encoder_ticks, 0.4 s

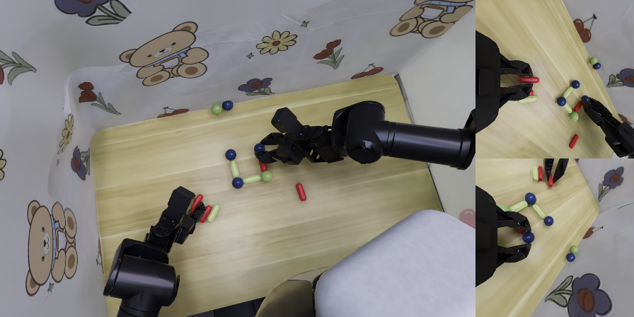R joints -53 -40 84 -101 -75 36 -15, 416 2 24, 30 52 -80, 75 -65 -14, 34. L joints 29 39 -2 -135 10 59 -25, 299 221 23, 40 -37 -84, -67 -74 0, 18. Camera 197 125 956, 21 -5 -98, -22 -97 0
1440,1594,3002,899,1192,2454,1883,34,2374,2495,2025,508,2166,2718,1765,18

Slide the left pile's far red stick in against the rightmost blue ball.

1440,1594,3002,899,1192,2454,1883,0,2273,2497,1991,433,2188,2858,1760,0
